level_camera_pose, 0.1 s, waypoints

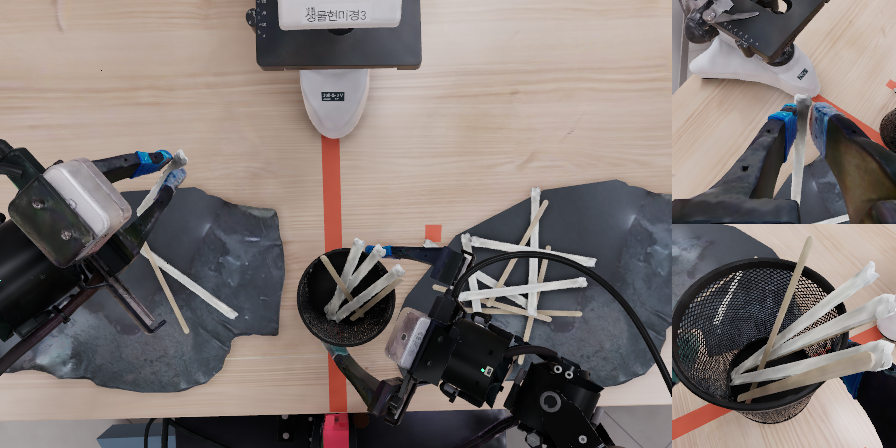R 14 578 -65, -83 40 38, 41 0 91, 87. L -122 440 44, 60 54 58, 64 11 -76, 8. Camera 706, 0 100 1, 100 0 0
R503645234417540538541500591087 L469610261560554558564511424008

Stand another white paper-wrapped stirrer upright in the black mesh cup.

R503644234416540538541500591046 L484596258568535564568503426004
